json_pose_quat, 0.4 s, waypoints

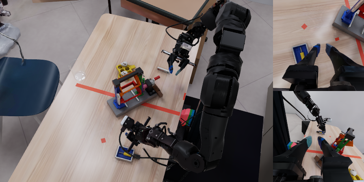R 159 -86 190, 3 100 -2, 97 -2 25, 18. L 274 191 73, 63 -25 -73, -25 -96 11, 15. Camera 99 646 1151, 16 -52 -84, -95 -30 0
{"right": {"position": [0.159, -0.086, 0.190], "rotation": [0.419, -0.447, -0.559, -0.559], "gripper": 0.018}, "left": {"position": [0.274, 0.191, 0.073], "rotation": [0.099, 0.925, -0.098, 0.353], "gripper": 0.015}}

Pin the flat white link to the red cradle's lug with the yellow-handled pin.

{"right": {"position": [0.160, -0.086, 0.190], "rotation": [0.420, -0.447, -0.559, -0.558], "gripper": 0.019}, "left": {"position": [0.255, 0.249, 0.053], "rotation": [0.011, 0.992, 0.007, 0.122]}}
